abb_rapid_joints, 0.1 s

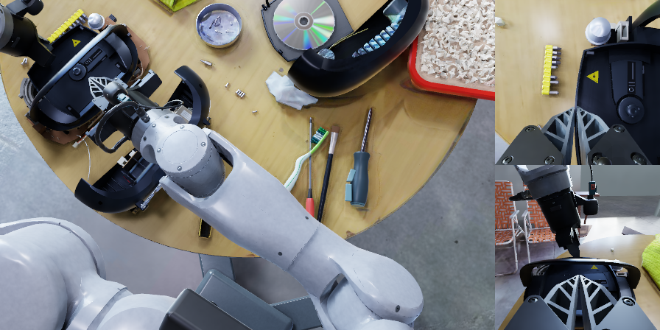R joints -49 -99 3 -77 43 21 -6, 257 403 167, 17 91 -37, 98 -18 0, 0. L joints 158 -16 -135 -87 -54 43 -32, 275 548 78, 28 -7 -96, -12 -99 4, 3. Camera 105 10 1080, 18 12 -98, 54 -84 0
T_ROB_R: MoveAbsJ [-48.7,-99.2,3.0,-77.3,43.0,20.6,-6.0], vmax, fine, tool0;
T_ROB_R: g_MoveTo 0.0;
T_ROB_L: MoveAbsJ [157.8,-16.4,-134.8,-86.5,-54.1,43.4,-31.6], vmax, fine, tool0;
T_ROB_L: g_MoveTo 2.5;

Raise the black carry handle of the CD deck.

T_ROB_R: MoveAbsJ [-48.7,-96.9,3.3,-80.8,43.5,22.4,-6.5], vmax, fine, tool0;
T_ROB_L: MoveAbsJ [157.8,-17.0,-135.0,-87.0,-53.9,43.2,-31.3], vmax, fine, tool0;
T_ROB_L: g_MoveTo 31.6;
